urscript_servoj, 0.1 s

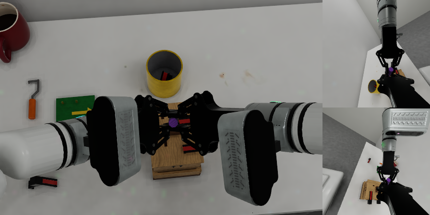R joints 57 65 17 122 17 -28 -160, 315 -10 230, 37 63 -68, 86 3 50, 13. L joints -18 -96 -59 -106 -60 44 244, 329 -2 206, 34 -71 -61, -86 2 -50, 14. Camera 101 35 795, 39 -4 -92, -9 -100 0
servoj([1.0035, 1.1414, 0.3052, 2.1253, 0.2887, -0.4930, -2.7897]) # right
rq_move(199) # right
servoj([-0.3126, -1.6809, -1.0332, -1.8581, -1.0513, 0.7701, 4.2638]) # left
rq_move(199) # left

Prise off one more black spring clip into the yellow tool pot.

rq_move(131) # right
servoj([-0.3126, -1.6809, -1.0332, -1.8580, -1.0512, 0.7701, 4.2660]) # left
rq_move(247) # left
